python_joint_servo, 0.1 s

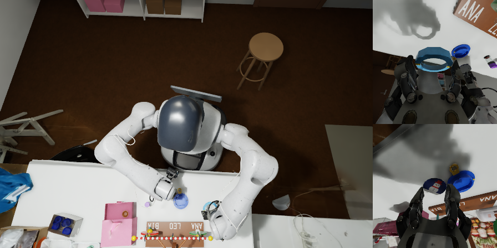R joints -134 79 142 -104 -70 -57 -11, 340 -29 59, 0 2 -100, 18 98 2, 55. L joints -68 -73 80 -98 -103 36 -54, 374 223 134, -17 -15 -97, 59 -81 2, 86. Camera 328 77 1340, -31 -8 -95, -25 97 0
right.servo_j([-2.341, 1.381, 2.475, -1.822, -1.227, -0.999, -0.189])
right.gripper.move(0.055)
left.servo_j([-1.181, -1.268, 1.390, -1.719, -1.793, 0.633, -0.946])
left.gripper.move(0.086)

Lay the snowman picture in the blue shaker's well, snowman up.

right.servo_j([-2.332, 1.443, 2.453, -1.766, -1.476, -0.906, -0.455])
right.gripper.move(0.014)
left.servo_j([-1.183, -1.283, 1.403, -1.719, -1.805, 0.619, -0.950])
left.gripper.move(0.047)
